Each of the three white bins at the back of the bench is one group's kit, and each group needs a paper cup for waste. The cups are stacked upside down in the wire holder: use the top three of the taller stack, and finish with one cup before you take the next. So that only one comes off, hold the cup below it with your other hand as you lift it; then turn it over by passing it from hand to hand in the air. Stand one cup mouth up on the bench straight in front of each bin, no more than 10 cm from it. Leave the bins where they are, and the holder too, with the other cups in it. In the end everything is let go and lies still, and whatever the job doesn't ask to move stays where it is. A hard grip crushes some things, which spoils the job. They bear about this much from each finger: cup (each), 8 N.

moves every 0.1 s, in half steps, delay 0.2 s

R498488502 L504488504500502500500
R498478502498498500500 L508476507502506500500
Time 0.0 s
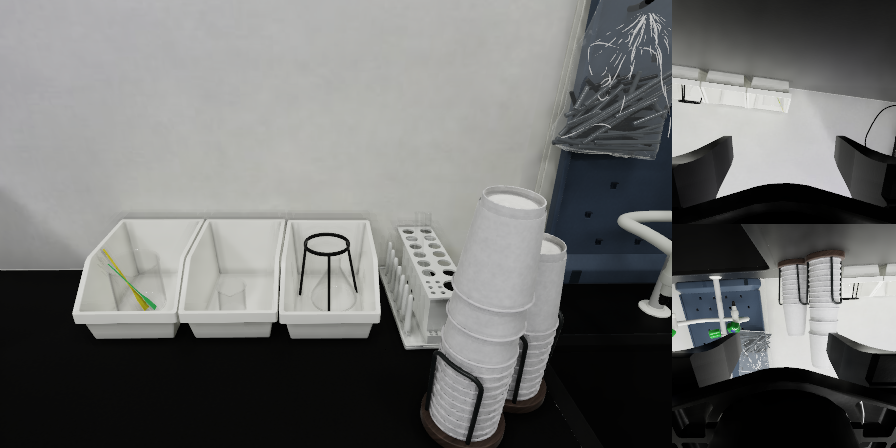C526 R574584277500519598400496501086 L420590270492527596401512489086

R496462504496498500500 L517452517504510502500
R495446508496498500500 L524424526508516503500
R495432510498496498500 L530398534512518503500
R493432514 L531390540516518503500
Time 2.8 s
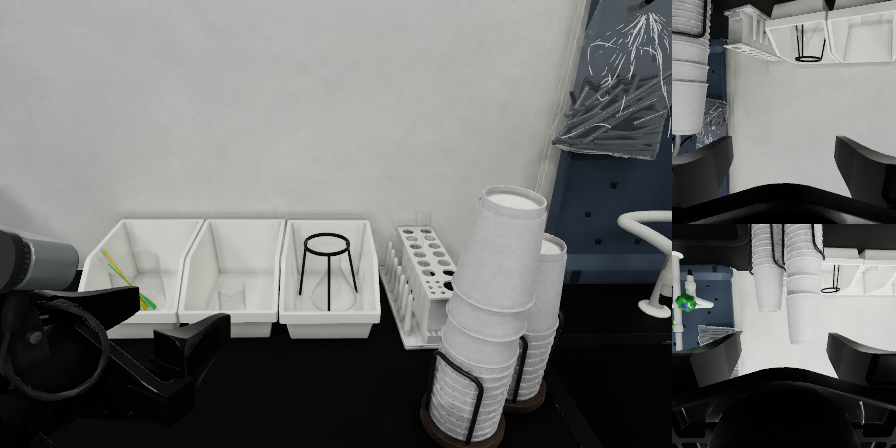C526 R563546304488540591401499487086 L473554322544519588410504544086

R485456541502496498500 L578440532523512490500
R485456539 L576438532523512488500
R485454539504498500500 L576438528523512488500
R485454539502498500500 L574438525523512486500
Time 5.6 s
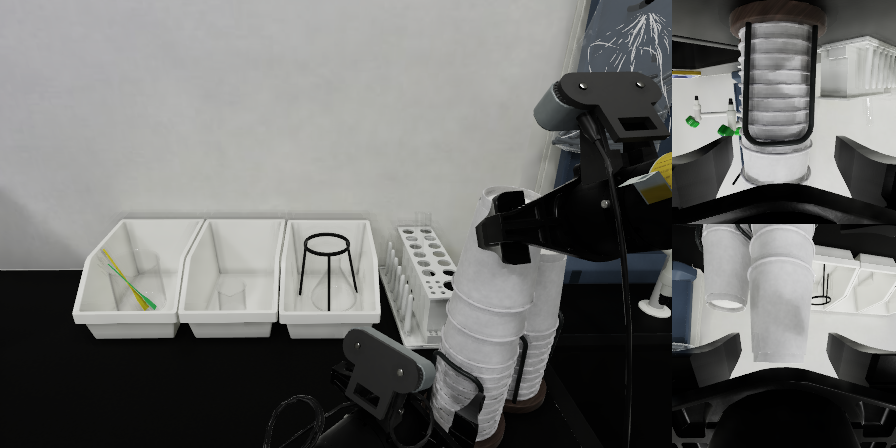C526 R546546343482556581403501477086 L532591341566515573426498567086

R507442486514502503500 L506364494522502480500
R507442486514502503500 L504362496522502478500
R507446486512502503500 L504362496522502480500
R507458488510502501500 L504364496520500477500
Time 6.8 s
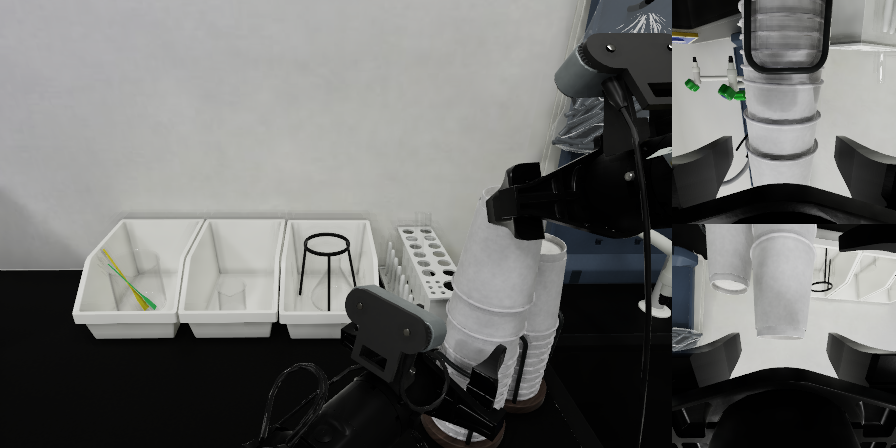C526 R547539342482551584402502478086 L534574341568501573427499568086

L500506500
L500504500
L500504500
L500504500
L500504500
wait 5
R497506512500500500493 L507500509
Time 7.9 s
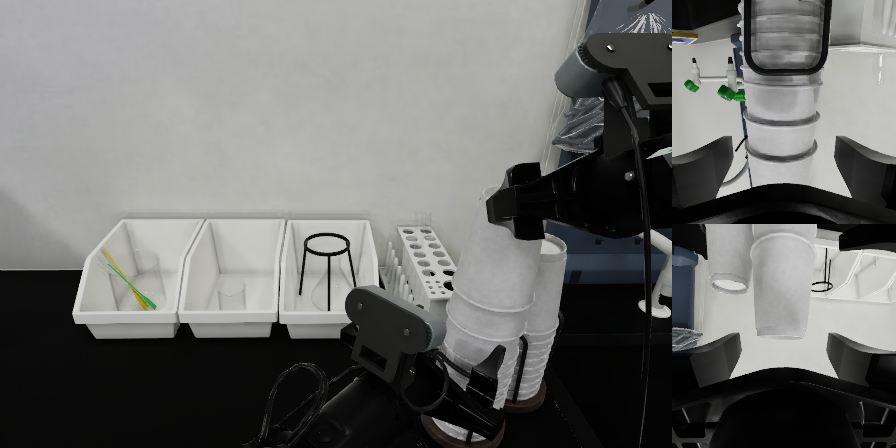C526 R547539342482551584402502478086 L534574341568502574426499568086

R496510524500500500493 L515500517
R493514536 L522498526
R493522544 L526504532
R493524544 L524508530
R493522540 L522508528
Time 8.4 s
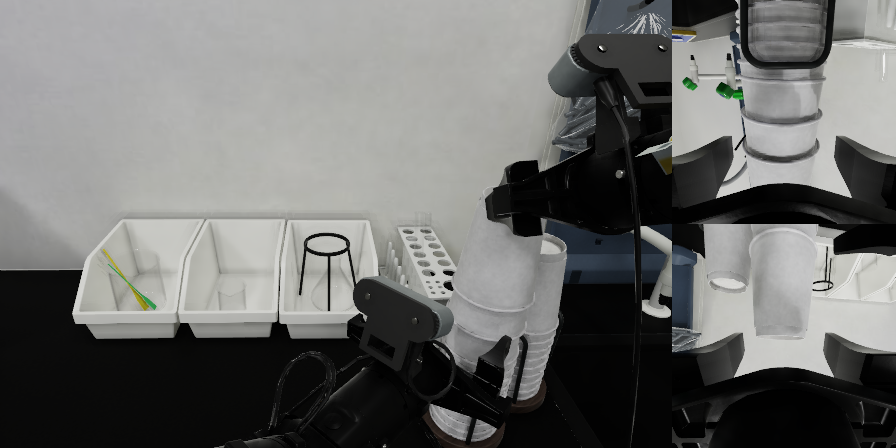C526 R546540345482551584402502478080 L537573343568501574426499568086

R496516534 L518506523
R496512528 L515502519
R496508524 L513500517
R498506522 L511498515
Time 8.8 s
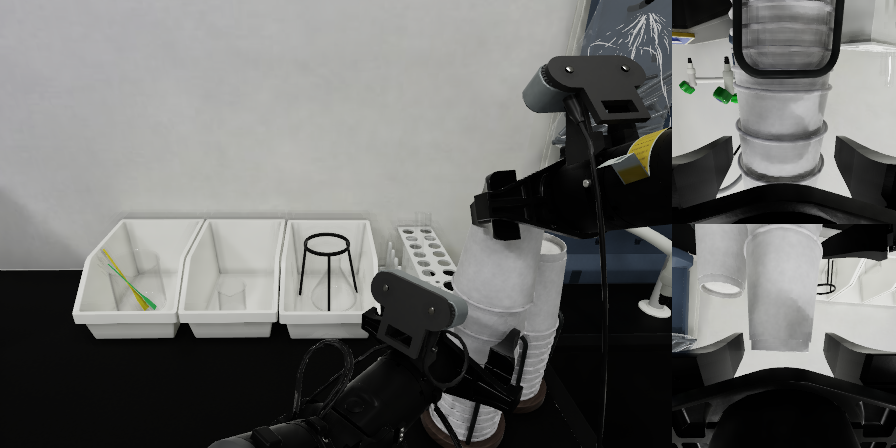C526 R545544350482552583402502478080 L540574347568502573427499568086

R499506520 L509498515
R499506520 L509498515
R499506520 L509498513
R499506520 L509498513
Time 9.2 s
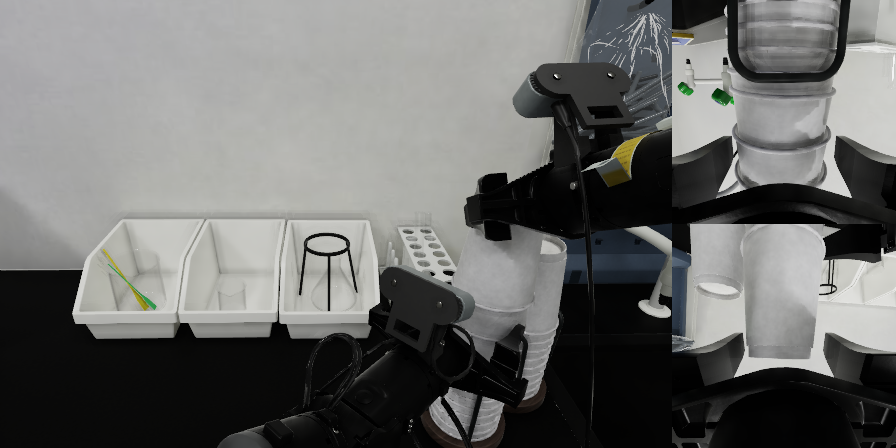C526 R545545352482552583402502478080 L542574349568502573427499568086

R499502516 L505498508
R501500512 L502496506
R501498508 L500496504
R502496506 L500496504
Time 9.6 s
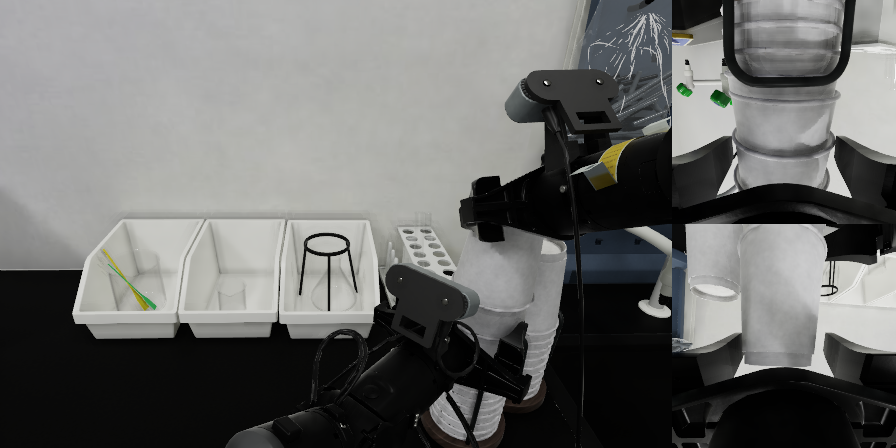C526 R544546354482552583402502478080 L543575351568502573427499568086

R502496506 L500496504
R502498506 L500496504
R502498504 L500496504
L500496502
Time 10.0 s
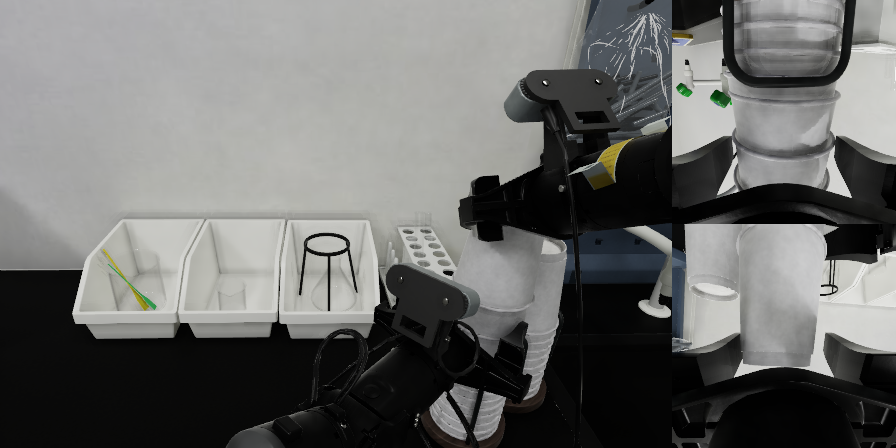C526 R544546354482552584402502478080 L544575351568502573427499568086

L498496502
L498496502
hold
hold
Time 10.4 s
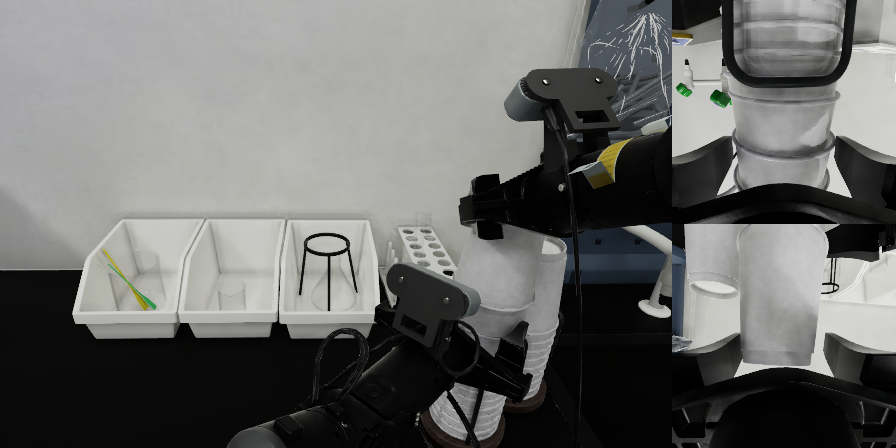C526 R544546355482551584402502478080 L544575351568502573427499568086

R500500500502500502495 L500498500500500498495
R500500500502500502495 L500498500500500498495
R500502500500500500495 L500498500500500498495
R500506498498500500495 L500498500500500498495
R500506498498500500495 L500498500500500498495
R498504498498500500495 L500498500502500500508
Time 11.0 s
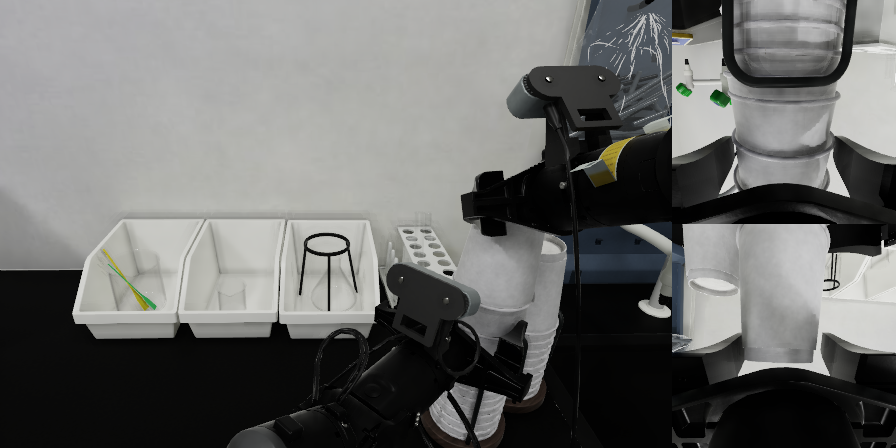C526 R544545355482550585402501478073 L544575351568502573427499568083

R498504498498498500495
R496504498498498500495
R496504498
R498504498
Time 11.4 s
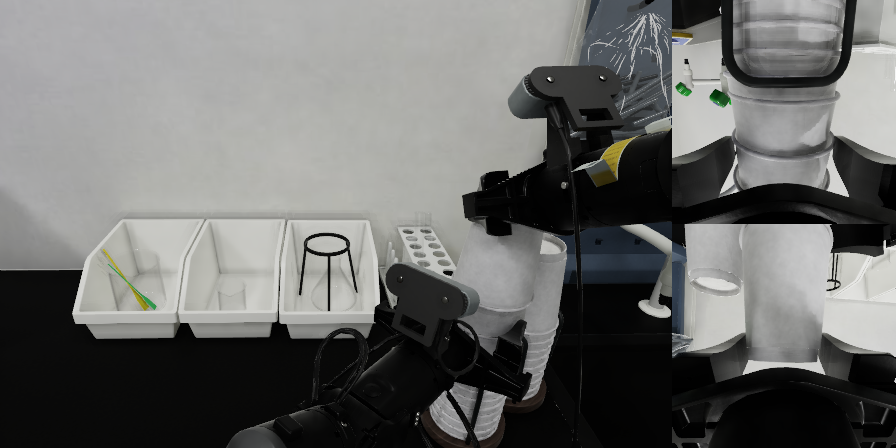C526 R545545355482550585402502478067 L544575351568502573426500568083

R498504498
R498504498
R498504498
hold
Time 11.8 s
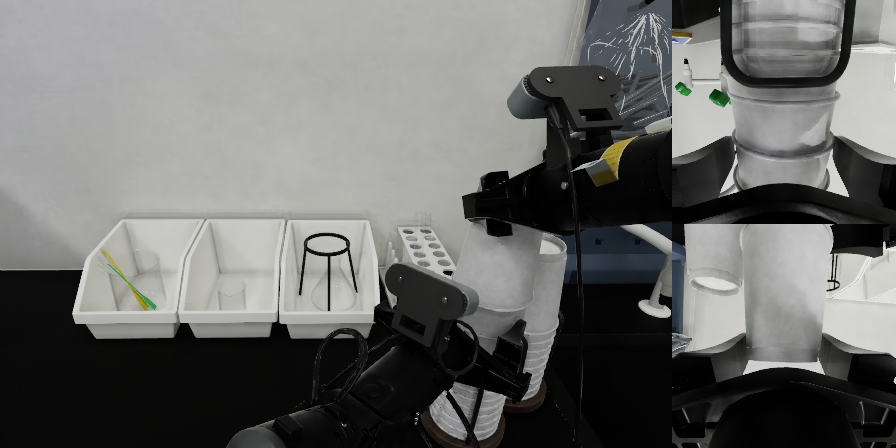C526 R545545355482550585403502478066 L544575351568502574426500568083

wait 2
R500490498
R500480498
R500450498
R500418498
R500392498506500502500
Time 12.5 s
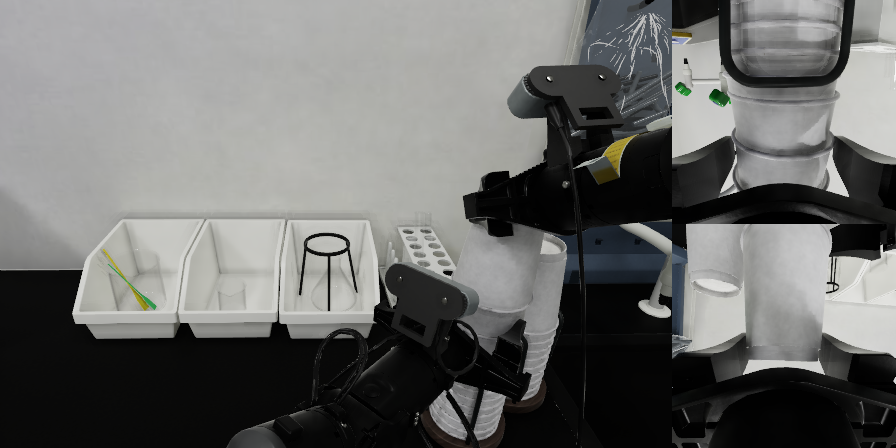C526 R545545355482552583403502477066 L543575351568502574426499568083

R500376498510502503500
R502402500508502501500
R502432500
R504462502
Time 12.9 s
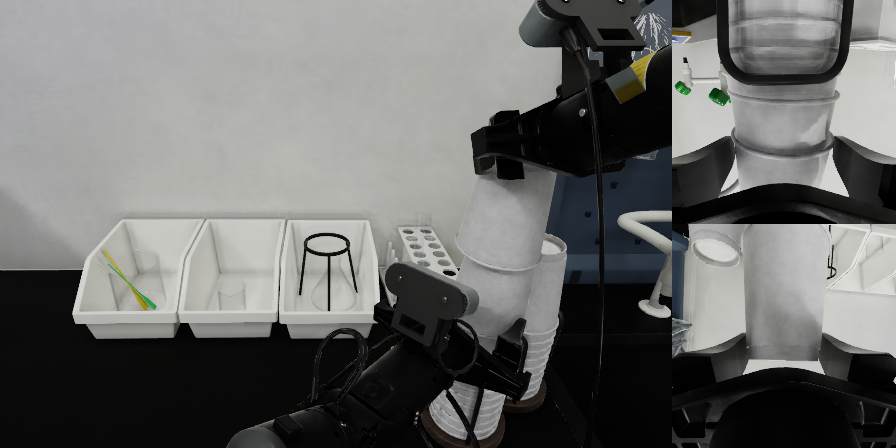C526 R544531354481552583403501477066 L543574351568501574426499568083

R506478504
R508484505
R506484504506502500500
R506482504506502500500
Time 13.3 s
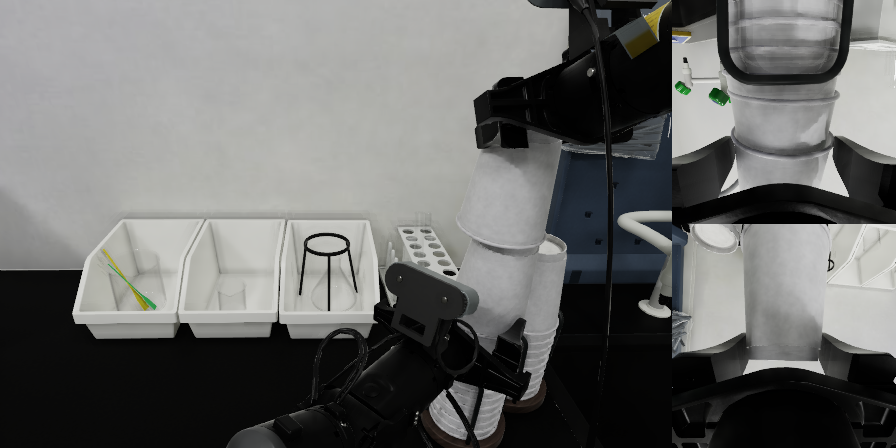C526 R543526354481553583403501477066 L543574351568501574426499568083

R506482504506502498500
R506486504
R506492502
R504498502
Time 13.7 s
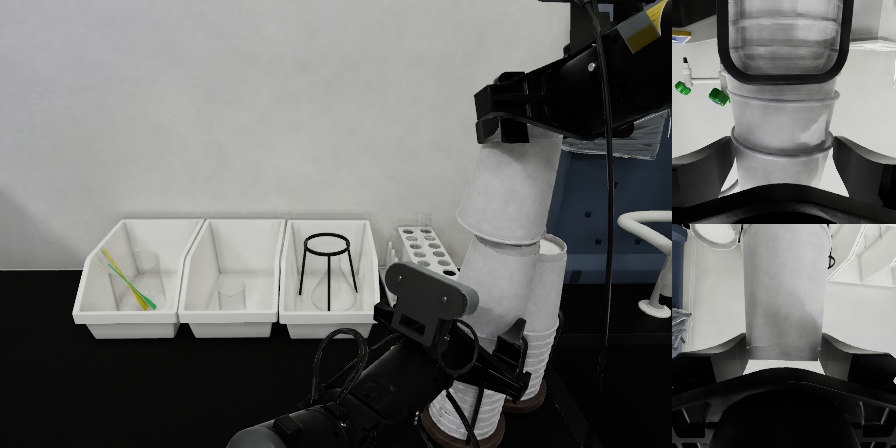C526 R544525355481552584403501477066 L543574351568501574426499568083

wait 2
R498488502 L500500500498500500514
R496476502502498502500
R478474502504496506500 L491502491
R460482501503492510500 L483502481
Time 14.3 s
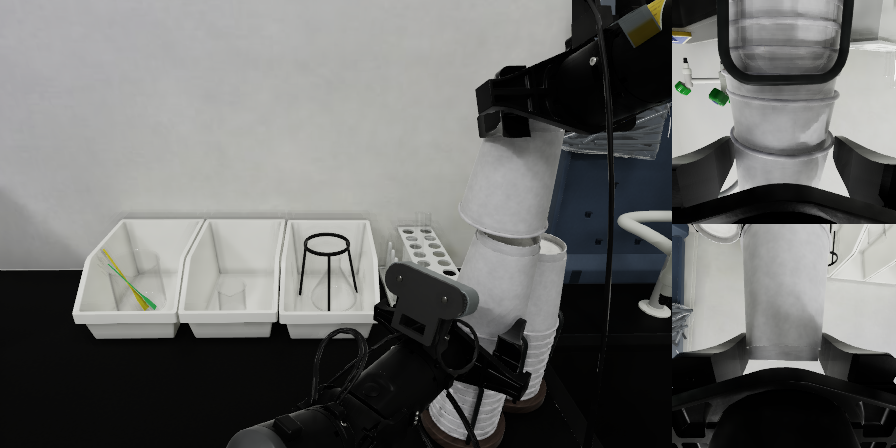C526 R544523355481550585403502478066 L543574351568502574426499568084

R442492502503492520500 L465502463
R432496503504492528500 L451500450
R428494503504494534500 L440492445499500492500
R428496503503494536500 L434482445497498486500
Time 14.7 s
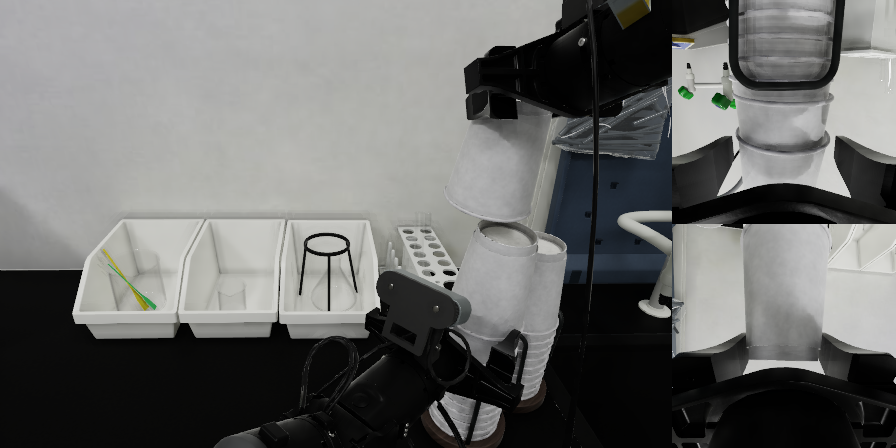C526 R539520357478547586403497476066 L540576347568505574426499568085

R430500501501494536500 L429476453491496479500
R432502501501494538500 L425478458488496477500
R430504499499494538500 L420480468486494477500
R430504497499494540500 L416484474484492477500
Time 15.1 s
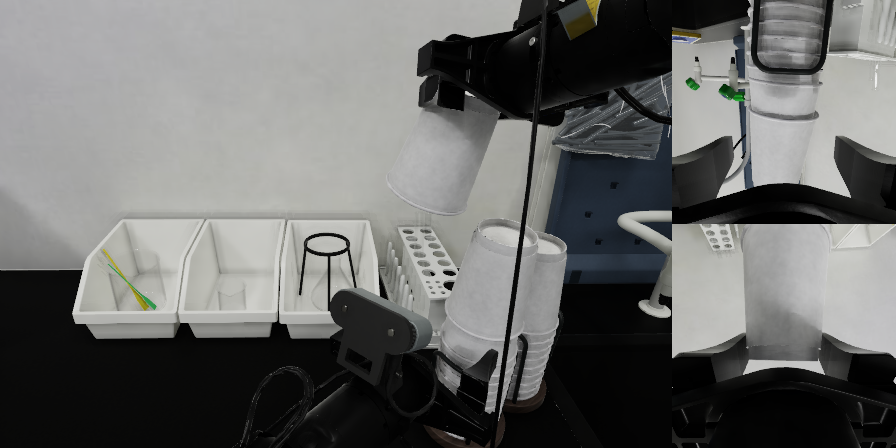C526 R528519357468539586406480474066 L530573337568504574426506567085

R430504493499494540500 L417486478484492477500
R432506491499494542500 L417488480484490479500
R435506489497494544500 L417490482484490479500
R437506487497496544500 L417494480484490479500
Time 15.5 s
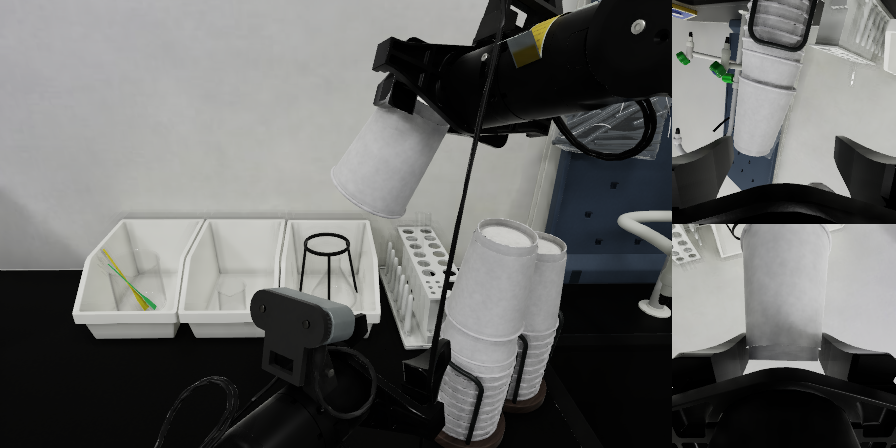C526 R518522358459533585412462473066 L517568333564502577425521562085

R441506484497496546500 L417498480482490477500
R441508480497498548500 L419500480482488475500
R448512476496500550500 L423496486478486470500
R452510472496502552500 L426492493476482466500
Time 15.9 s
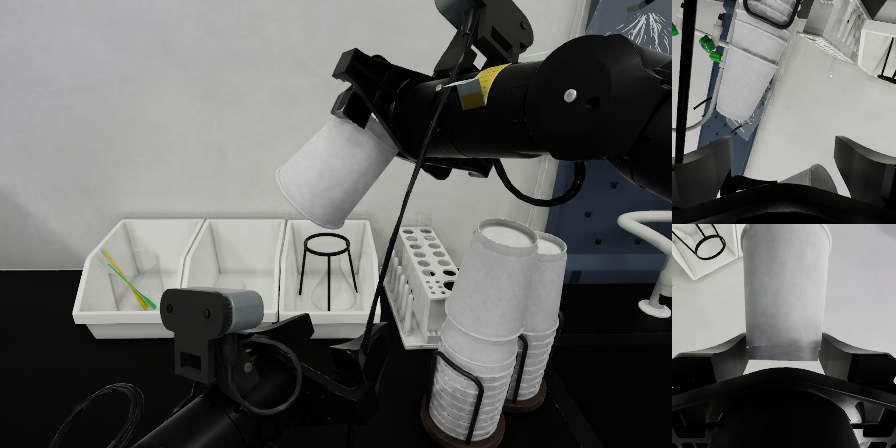C526 R508526357452525584423442474066 L503563328560501580425536555085

R464512469496504552500 L438492503475480462500
R472512468498506552500 L449498510473480462500
R484516467499508548500 L465506515471484462500
R492518465499510548500 L475510518469486462500
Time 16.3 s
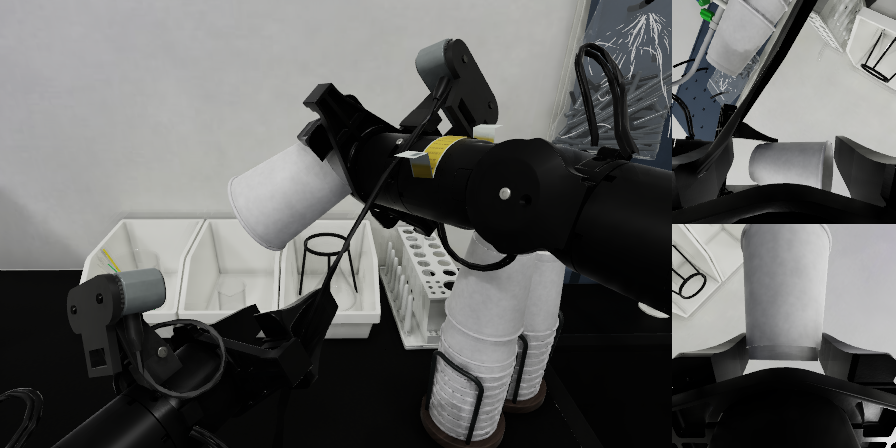C526 R499534354449517584440423480066 L492555326552496585430556545085

R500514466497512544500 L484510521471488462500
R506510468497512540500 L495504520473490460500
R510504473495510536500 L503504516473494460500
R512502475496508532500 L509508515473496460500
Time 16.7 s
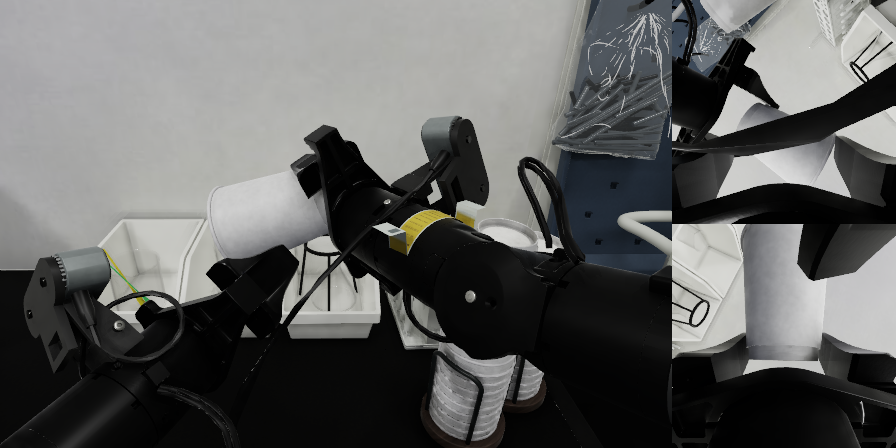C526 R497541350452509587460409487066 L486550328542496591444577530085

R512498477496506530500 L513514515473498462500
R510496479496504528500 L517516513475500464500
R507496480496504526500 L517520513476502466500
R505496482496502524500 L519522511476502468500
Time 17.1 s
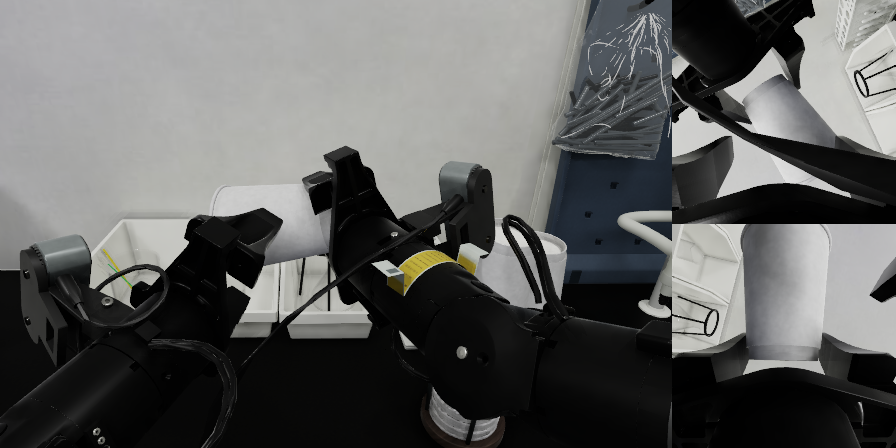C526 R499544348456505590476403494066 L485545329537496593466592518085

R505496482494502524500 L521522510478504470500
R505496482494502524500 L521522510478504470500
R507494482497502520500 L521524510480504474500
R507494482499502514500 L523524510481504481500
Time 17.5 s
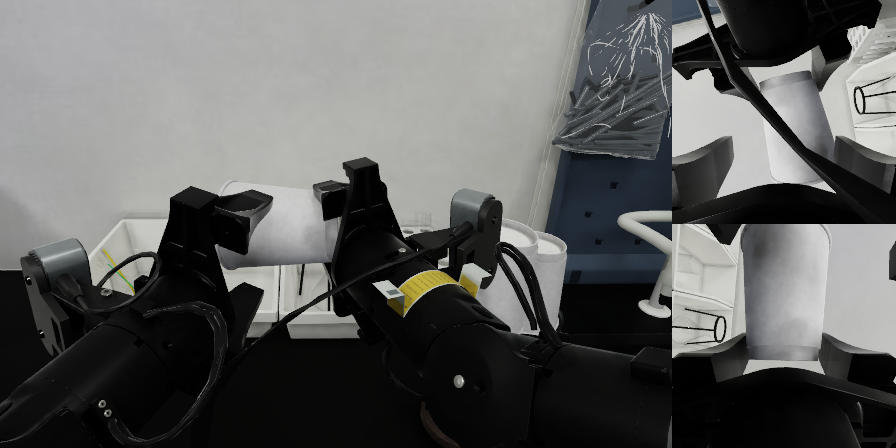C526 R500546347459503591491400499066 L486543330536497593487599508085

R503492484501500508500 L522530508487504491500
R501490486 L520534507492504501500
R499488488 L520536507494504506500
R499488488 L518536507493504510500
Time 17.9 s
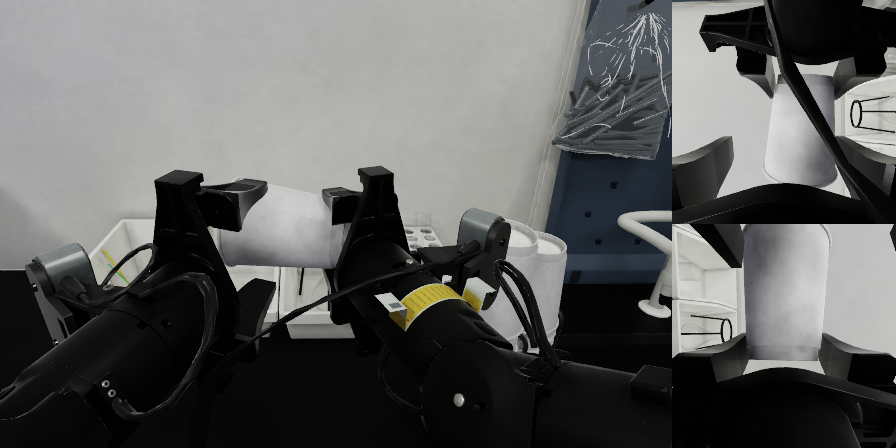C526 R501547346461502592500400502066 L486541330535497594502600502085

R499488488504498496500 L518536507495504510500
R499488488504498496500 L520536507495504510500
R499488490504498496500 L516532507495502510500
R498494494 L514528507495502508500
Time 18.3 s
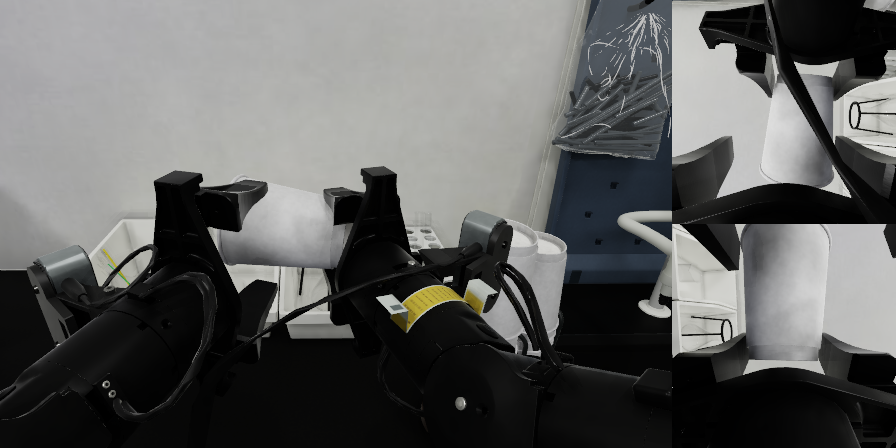C526 R501547345461502592501400502066 L487542330536498593503600501085

L508518505
L504508502
hold
hold
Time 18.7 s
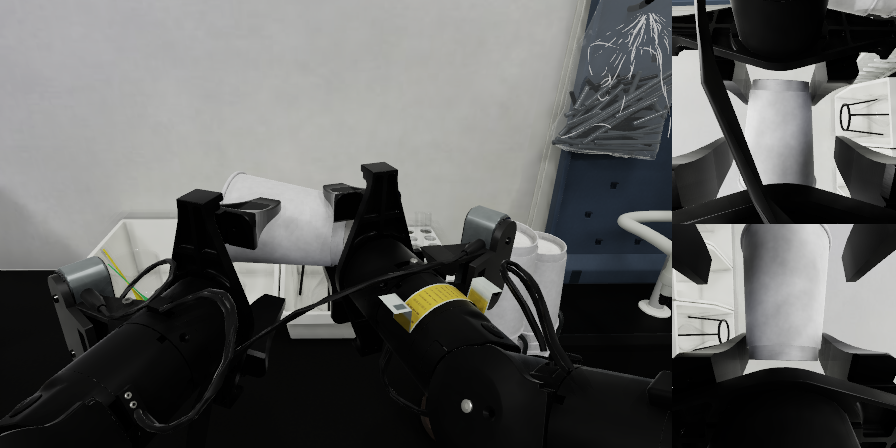C526 R501546344460501592500400501066 L489546331537501593500600499085

hold
hold
hold
L503498510
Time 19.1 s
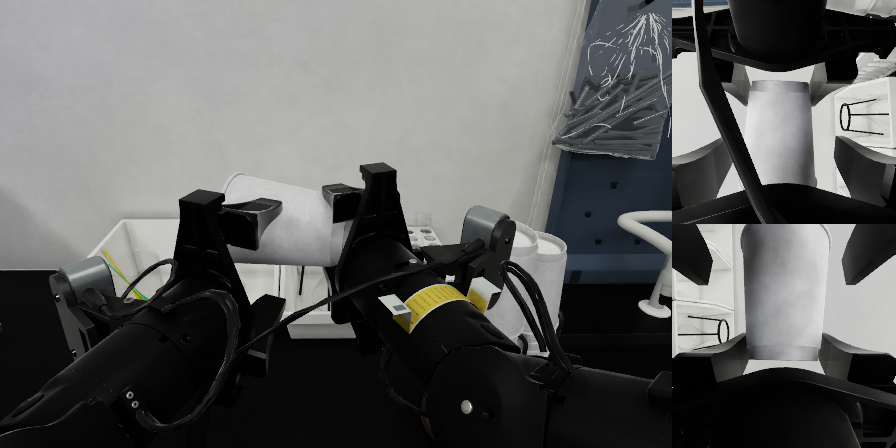C526 R501546344460501592499400501066 L489546331537501593499600499085

L506496523
L510496533
L509496539500498500500
L507498537
L504498534
